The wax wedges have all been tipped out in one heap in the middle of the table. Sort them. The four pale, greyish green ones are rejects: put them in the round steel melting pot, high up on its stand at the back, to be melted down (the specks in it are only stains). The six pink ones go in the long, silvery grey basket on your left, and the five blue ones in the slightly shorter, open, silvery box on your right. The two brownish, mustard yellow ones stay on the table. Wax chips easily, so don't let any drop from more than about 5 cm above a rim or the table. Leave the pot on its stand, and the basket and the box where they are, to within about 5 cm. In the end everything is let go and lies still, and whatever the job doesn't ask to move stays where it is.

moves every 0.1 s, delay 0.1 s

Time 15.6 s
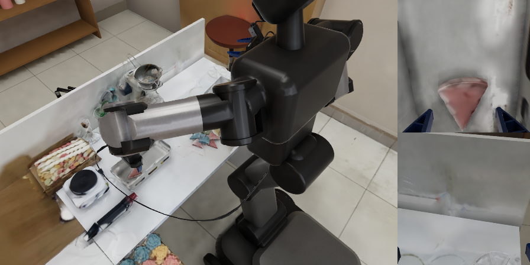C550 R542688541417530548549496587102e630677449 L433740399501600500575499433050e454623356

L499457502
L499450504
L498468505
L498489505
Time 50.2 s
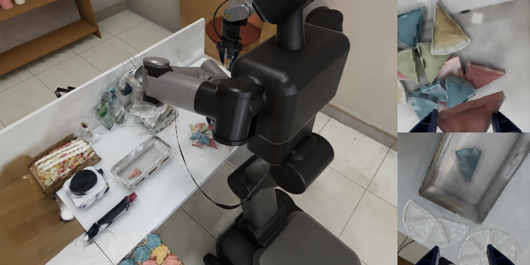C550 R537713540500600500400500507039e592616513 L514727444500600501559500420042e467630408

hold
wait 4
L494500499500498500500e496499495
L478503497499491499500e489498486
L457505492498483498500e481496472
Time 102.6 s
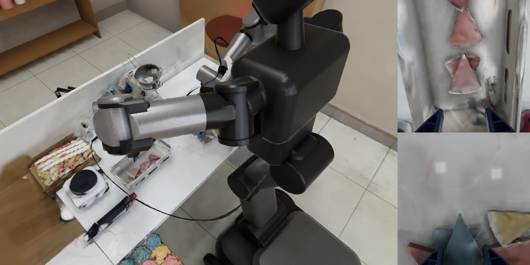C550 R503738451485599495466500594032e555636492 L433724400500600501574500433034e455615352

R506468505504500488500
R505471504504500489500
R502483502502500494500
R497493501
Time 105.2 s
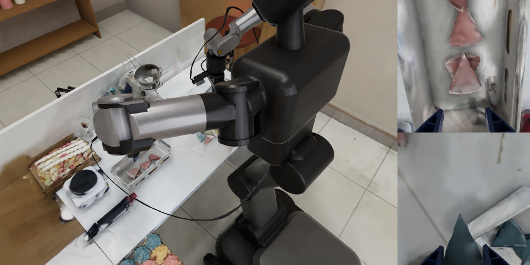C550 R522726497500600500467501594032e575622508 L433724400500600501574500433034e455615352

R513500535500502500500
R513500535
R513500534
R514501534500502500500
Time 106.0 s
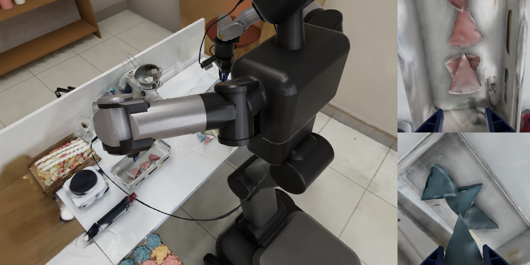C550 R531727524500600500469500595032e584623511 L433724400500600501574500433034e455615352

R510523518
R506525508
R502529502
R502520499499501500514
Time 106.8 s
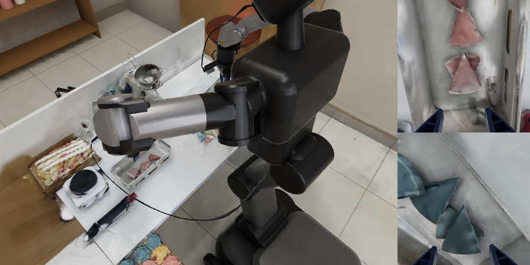C550 R534739529500600500470500595042e583630510 L433724400500600501574500433034e455615352

hold
R501489500
R501477500
R499460502
R498450501
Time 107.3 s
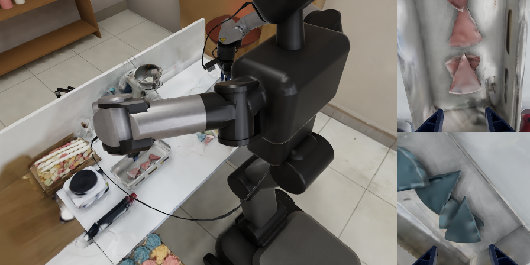C550 R535731529501600499470501596042e585625511 L433724400500600501574500433034e455615352

R497448501
R497451501
R497471501
R497489501
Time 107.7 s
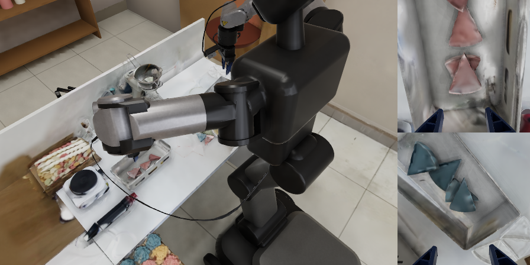C550 R534713529500600500470500595042e589616513 L433724400500600501574500433034e455615352

hold
hold
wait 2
L501500501e500500501
L503501505500498500500e499502503
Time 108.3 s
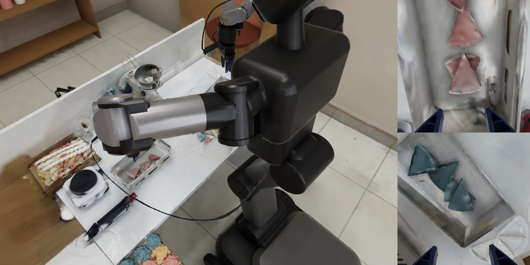C550 R534713529500600500470500595042e589615513 L433724400500600501574500433034e455615352

L507503511500497499500e498504507
L512505517500497498500e497506512
L515505522500495499500e497507515
L518505526500494499500e497507518
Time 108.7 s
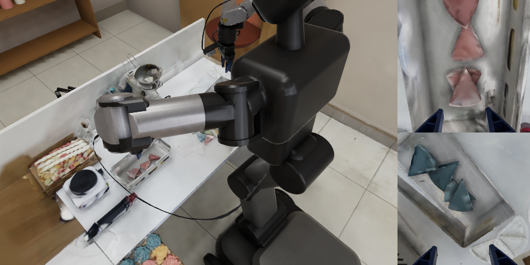C550 R534713529500600500470500595042e589615513 L437726405501600500579499439034e454617356

L523506530500494498500e497509522
L526506532500494498500e498510524
L529506533499493498500e499510527
L531504535499492499500e500510529
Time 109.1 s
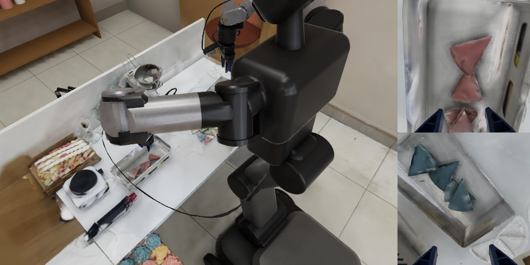C550 R534713529500600500470500595042e589615513 L447728418504600500585496448034e453621365

L533504537500491499500e501510531
L535503536500492499500e503509532
L537502535499492500500e505509533
L539502533499491500500e506509534
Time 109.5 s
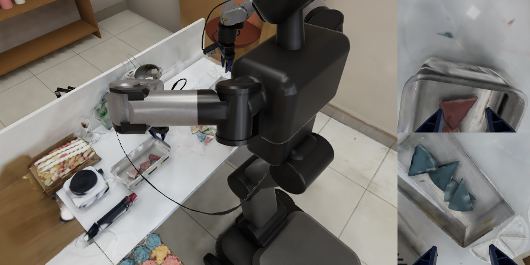C550 R534713529500600500470500595042e589615513 L460729432505600499592496462034e454624378

L541501533499491500500e508509533
L540500530499491501500e510508533
L539499529500492501500e511506531
L538499526500492501500e512505530
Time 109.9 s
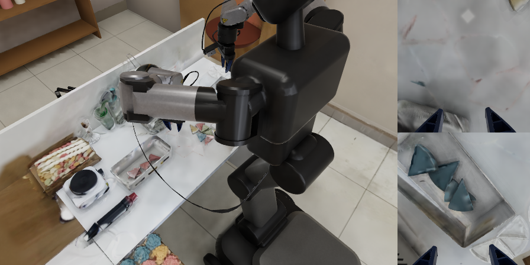C550 R534713529500600500470500595042e589615513 L476729444504600499597496476034e458628391

L538499523500492501500e513505528
L535498520501493502500e513504526
L533498518501493502500e513503524
L531498515500494501500e513503522
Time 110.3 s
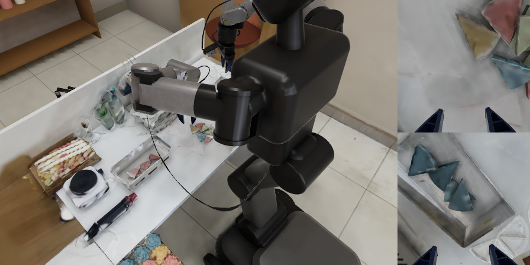C550 R534713529500600500470500595042e589615513 L490729453502600500599498489034e463630401

L527498512500495501500e512503519
L522498510501495502500e511502515
L518498508501497501500e509501512
L514499505501498501500e507501509
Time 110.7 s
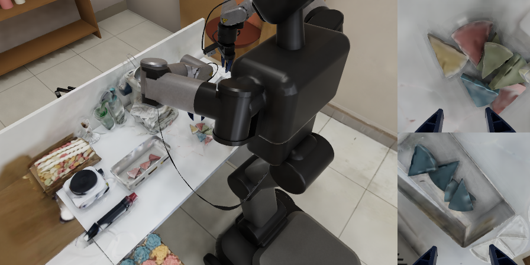C550 R534713529500600500470500595042e589615513 L500728456500600500600500496034e467630407

L508499503e504501506
L505500501e502501503
L502500501
hold
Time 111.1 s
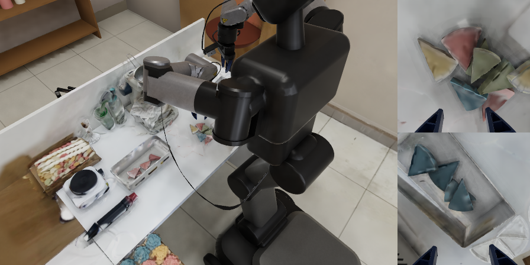C550 R534713529500600500470500595042e589615513 L502728457499600501600501498034e468631409

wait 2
L501505504500499500524
L500509508500498500524
L499512509500498500513
L499513508499498499500
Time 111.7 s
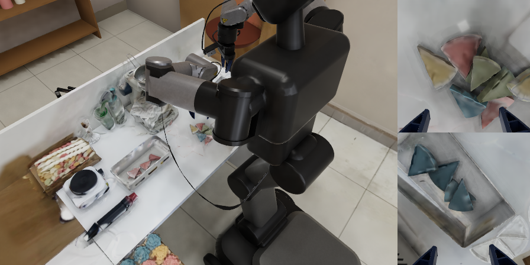C550 R534713529500600500470500595042e589615513 L502730460499600501600501500056e470632411

L500513506499497500500
L500514506500497500500
L500514506500498500500
L498515506499497500500
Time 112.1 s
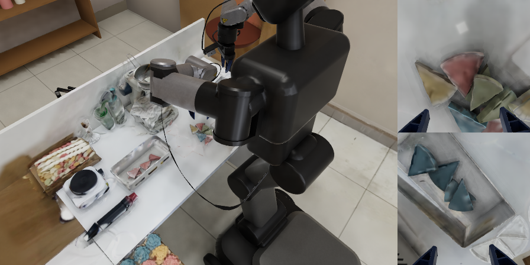C550 R534713529500600500470500595042e589615513 L501735463499600501600501503056e473636413

L500514506
L500514505500498500500
L500514505500497500500
L499514505
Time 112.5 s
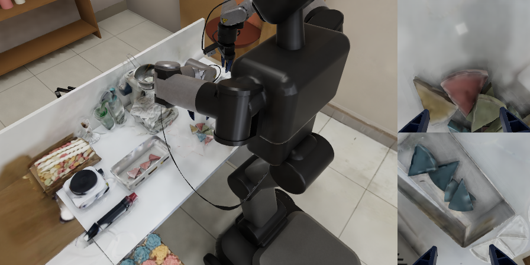C550 R534713529500600500470500595042e589615513 L501740466499600501600501507056e476639415

L500515503
L500516501
L500517500499499500500
L500516500
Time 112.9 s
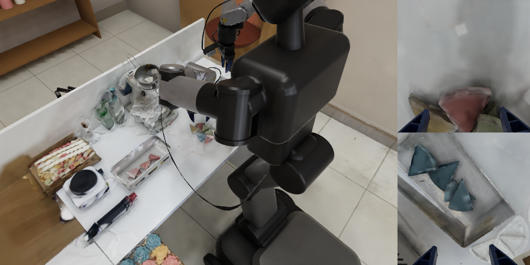C550 R534713529500600500470500595042e589615513 L501746468499600501600501508056e479643416

L500515499
L500514498
L500509498500500500495
L500504498500500500495
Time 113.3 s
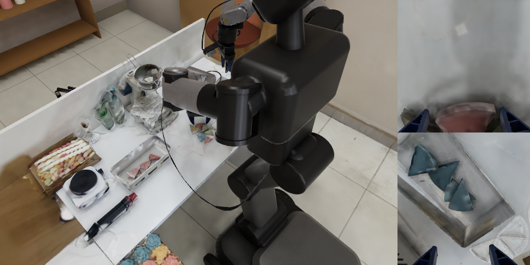C550 R534713529500600500470500595042e589615513 L501750468499600501600501508055e481646417

L500502499500500500494
L500502498500500500494
L500501498499500500494
L500501498499500500494
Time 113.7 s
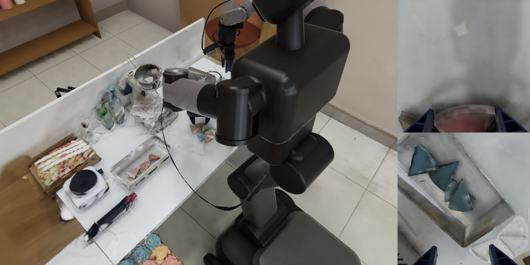C550 R534713529500600500470500595042e589615513 L501750468499600501600501508047e482646417

L500501499500500500494
L500501500500500500494
L500501499500500500494
L500500499500500500495
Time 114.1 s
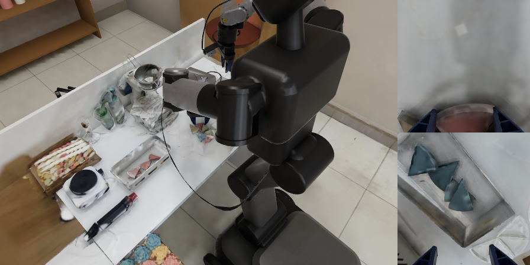C550 R534713529500600500470500595042e589615513 L501750468499600501600501508044e481646416

L500500499500500500495
L500490499500500500507
L499479499
L499463496
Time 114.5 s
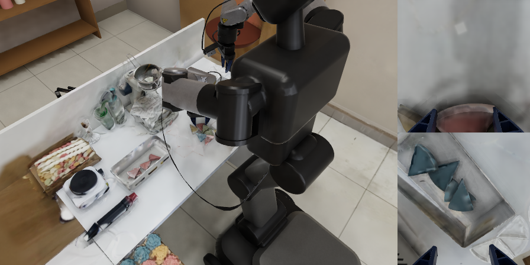C550 R534713529500600500470500595042e589615513 L501747466499600500600501508043e479643415

L500452492
L501451488
L501455487
L501473493
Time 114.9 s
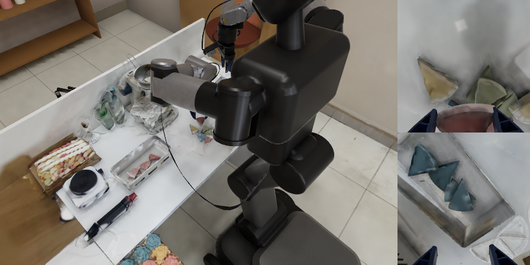C550 R534713529500600500470500595042e589615513 L502730461499600500600501508043e472634413

L500490501
L500497502
L500498502
L500498502
L500498502
L500498502
L500498501
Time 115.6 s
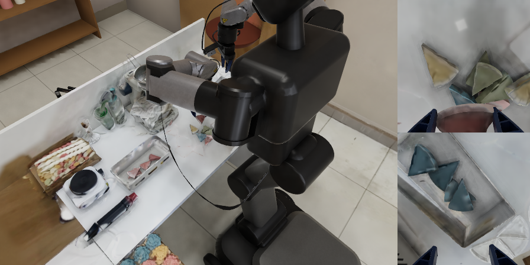C550 R534713529500600500470500595042e589615513 L502727460499600500600501508043e470631411

hold
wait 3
L498500500e499500499
L493501498500501499500e496500495
L486502494500503499500e492500490
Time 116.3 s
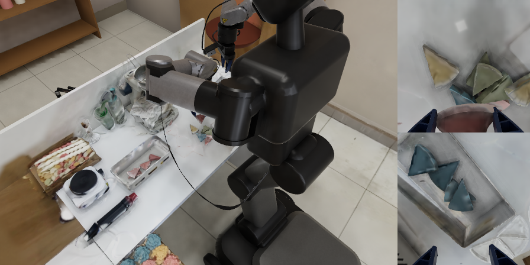C550 R534713529500600500470500595042e589615513 L500727461500600501600500507043e469631410

L479503490499505499500e489500485
L474504486499507498500e486500481
L469505483500507498500e484499476
L464505479500507498500e483498471
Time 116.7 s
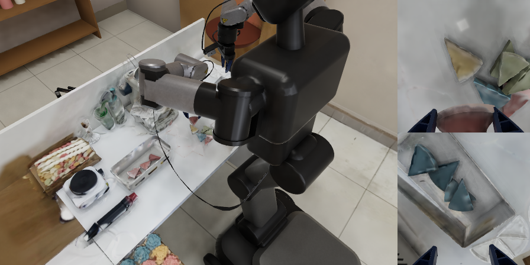C550 R534713529500600500470500595042e589615513 L490728456501600501600499497043e464630403

L462505474500509498500e483498468
L459505470500510499500e484497465
L459504467500510499500e485496464
L459504465500510499500e487495462
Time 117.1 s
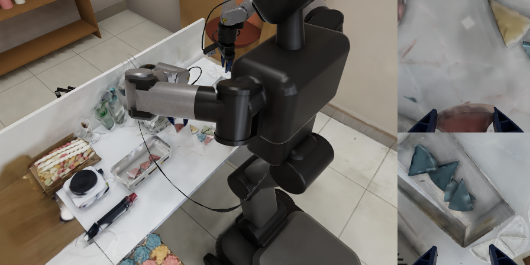C550 R534713529500600500470500595042e589615513 L473729445503600501598497481043e457628389

L459503462500510500500e489494462
L461502460500510501500e492492462
L463501460500510501500e494491463
L466500459500510501500e496491464
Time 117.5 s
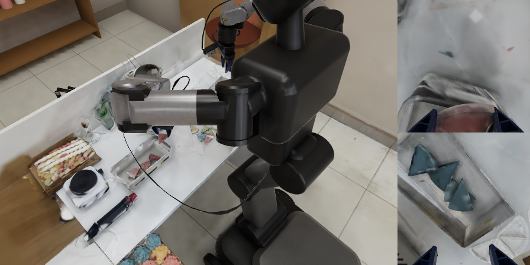C550 R534713529500600500470500595042e589615513 L457729430502600502593498464043e454625374

L470499460500509501500e498491467
L475499463499507501500e500492471
L479498468499506501500e501493476
L484498474499506501500e501493481
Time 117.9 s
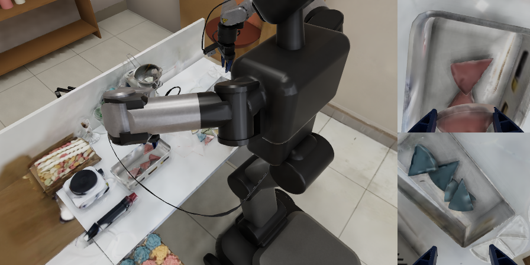C550 R534713529500600500470500595042e589615513 L445728416501600501588500453043e453622363

L488499480500504501500e501495486
L494500488e501497491
L499502492e500500497
L501502497
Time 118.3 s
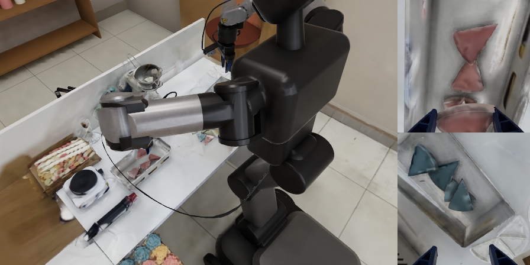C550 R534713529500600500470500595042e589615513 L442727411499600502587501450043e454620358

L502502497
L501502497
L501502497
L501502497
L501501498
hold
